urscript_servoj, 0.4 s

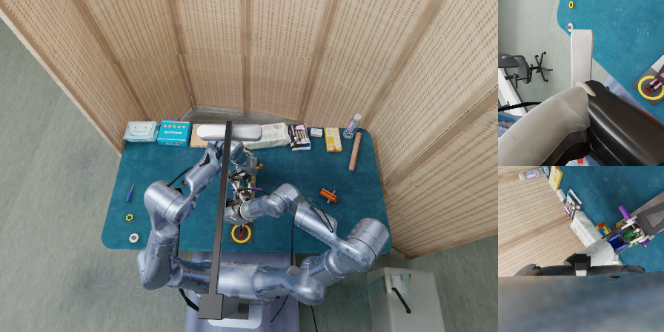R joints 157 -20 158 113 1 44 -301, 257 -12 401, 76 -29 -58, -37 54 -76, 11, tips -8 105 111, -23 113 142, -29 85 92, -45 83 82, -60 78 70. L joints -147 -57 30 -58 0 -67 41, 333 36 399, -37 61 -70, 38 -59 -71, 18, tips -3 95 111, 16 112 142, 19 65 66, 34 65 59, 50 71 53. Camera -83 -48 1322, 46 2 -89, 5 -100 0
servoj([2.7465, -0.3530, 2.7643, 1.9708, 0.0257, 0.7603, -5.2561]) # right
rq_move(227) # right
set_thumb([-0.008, 0.105, 0.111]) # right
set_index([-0.023, 0.113, 0.142]) # right
set_middle([-0.029, 0.085, 0.092]) # right
set_ring([-0.045, 0.083, 0.082]) # right
set_little([-0.060, 0.078, 0.070]) # right
servoj([-2.5658, -0.9865, 0.5298, -1.0098, -0.0051, -1.1781, 0.7237]) # left
rq_move(206) # left
set_thumb([-0.003, 0.095, 0.111]) # left
set_index([0.016, 0.112, 0.142]) # left
set_middle([0.019, 0.065, 0.066]) # left
set_ring([0.034, 0.065, 0.059]) # left
set_little([0.050, 0.071, 0.053]) # left

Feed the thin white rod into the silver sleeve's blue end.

servoj([2.7347, -0.3616, 2.7656, 1.9595, 0.0310, 0.7611, -5.2650]) # right
rq_move(255) # right
servoj([-2.5669, -0.9868, 0.5322, -1.0110, -0.0104, -1.1788, 0.7236]) # left
rq_move(255) # left
set_index([0.016, 0.111, 0.141]) # left
